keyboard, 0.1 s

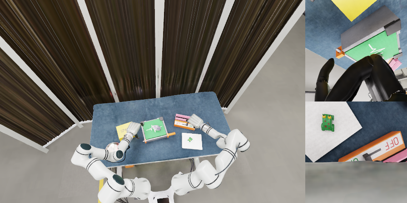R 285 1200 562, -18 98 1, -76 -14 64, 47, tips -20 91 117, -35 129 136, -30 86 77, -42 85 60, -61 80 54. L -125 1158 485, 51 86 0, 30 -18 94, 90, tips 16 74 133, 33 151 143, 31 83 84, 45 84 68, 61 80 58. Camera 1296, -2 83 55, 100 3 0

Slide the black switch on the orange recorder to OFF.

R> a5 f3 w4 q2 l2 x1 L> d12 f2 w6 k2 e1 x2
